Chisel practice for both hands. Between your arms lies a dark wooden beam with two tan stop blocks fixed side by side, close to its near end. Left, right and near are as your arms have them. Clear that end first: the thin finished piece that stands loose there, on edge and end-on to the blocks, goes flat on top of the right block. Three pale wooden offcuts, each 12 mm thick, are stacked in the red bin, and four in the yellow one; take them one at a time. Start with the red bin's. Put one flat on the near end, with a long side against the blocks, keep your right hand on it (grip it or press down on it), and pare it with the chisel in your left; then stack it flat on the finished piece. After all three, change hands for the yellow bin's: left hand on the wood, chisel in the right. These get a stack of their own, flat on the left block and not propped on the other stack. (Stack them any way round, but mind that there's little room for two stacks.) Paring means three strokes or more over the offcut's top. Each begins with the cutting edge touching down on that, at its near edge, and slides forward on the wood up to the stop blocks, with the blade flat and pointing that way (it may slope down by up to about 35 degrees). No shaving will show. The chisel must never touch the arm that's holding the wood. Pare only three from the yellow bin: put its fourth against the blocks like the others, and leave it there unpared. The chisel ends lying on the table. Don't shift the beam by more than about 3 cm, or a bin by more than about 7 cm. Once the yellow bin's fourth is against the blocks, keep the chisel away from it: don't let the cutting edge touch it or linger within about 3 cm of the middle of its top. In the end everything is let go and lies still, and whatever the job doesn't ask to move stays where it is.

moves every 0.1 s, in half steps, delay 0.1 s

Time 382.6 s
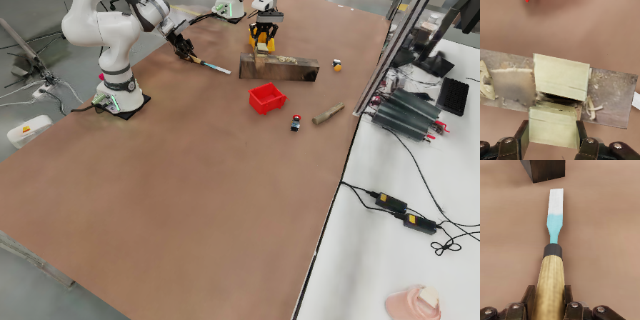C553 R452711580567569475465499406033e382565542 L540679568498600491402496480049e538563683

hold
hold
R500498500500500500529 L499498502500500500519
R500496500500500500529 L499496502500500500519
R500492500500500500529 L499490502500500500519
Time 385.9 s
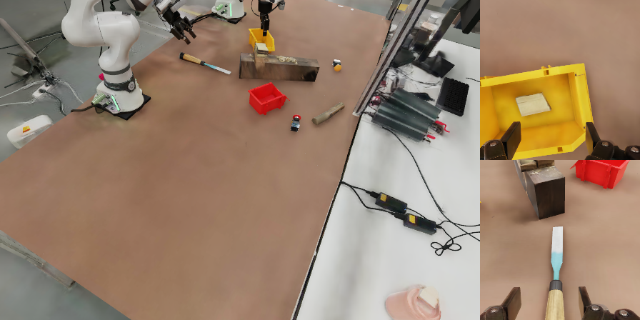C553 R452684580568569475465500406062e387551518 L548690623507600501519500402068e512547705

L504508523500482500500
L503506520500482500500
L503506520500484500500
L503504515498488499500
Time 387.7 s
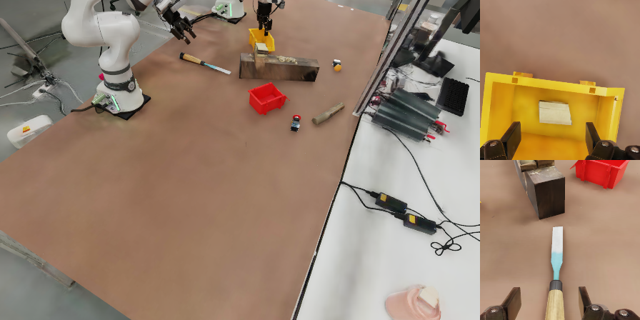C553 R452684580568569475465500406062e387551518 L548697632507600504543500410068e514547704

L494556499
L499542497498496499500
L499530497
L494536499
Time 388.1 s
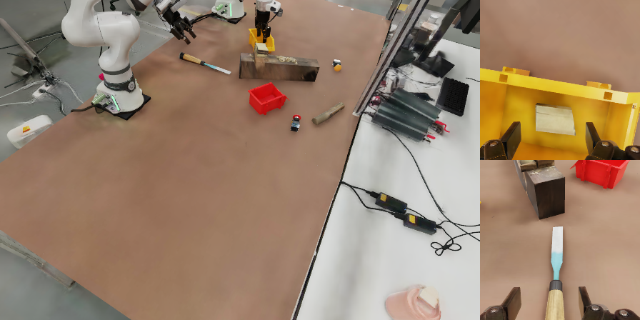C553 R452684580568569475465500406062e387551518 L547707632508600503545499411068e525551699

L497532496
L502524496500498500500
L499518497
L498510499
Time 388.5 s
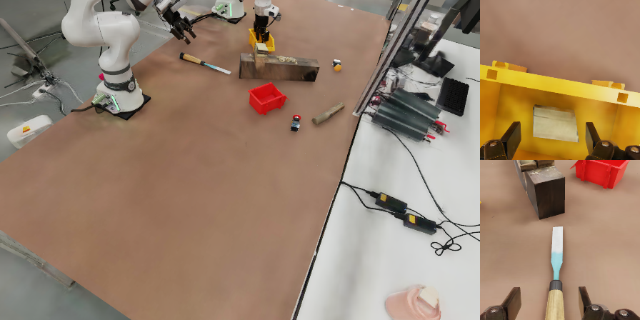C553 R452684580568569475465500406062e387551518 L546712632507600503546500411068e529553696

L501510498
L501514498
L501518498
L501518498
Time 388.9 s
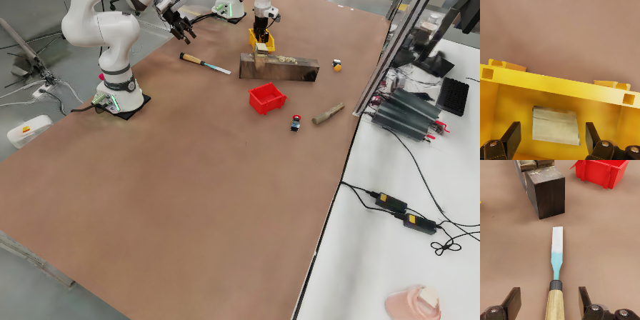C553 R452684580568569475465500406062e387551518 L546715632507600503546500411068e531554694

L501510498
L499504497
hold
hold
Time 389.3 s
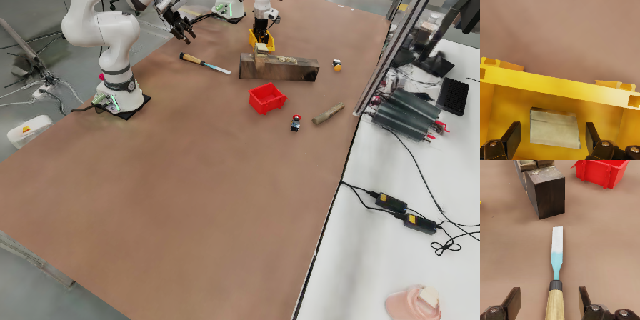C553 R452684580568569475465500406062e387551518 L546715631507600503546499411068e532555693

hold
L502502501500500500460
L500502500500500500460
L500502500500500500460
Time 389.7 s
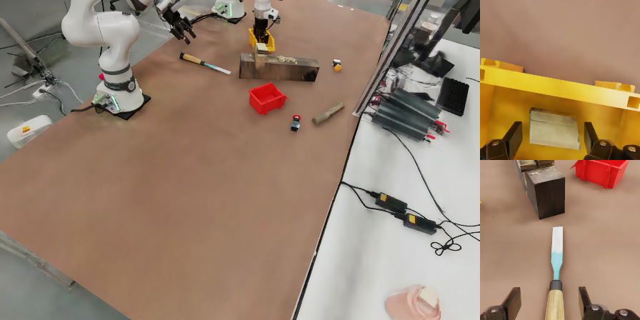C553 R452684580568569475465500406062e387551518 L546716632507600503546500411056e532555693

L498502499500500500460
L500502500500500500460
L500502500500500500460
L500502500500500500460
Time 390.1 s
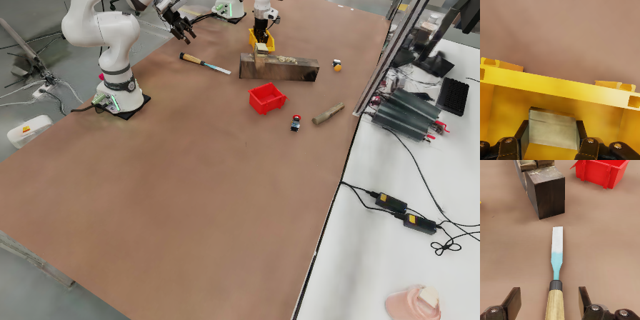C553 R452684580568569475465500406062e387551518 L546716632507600503546499411049e531555694

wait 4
L500486500
L500470500
L502426501502504501490
L501396507
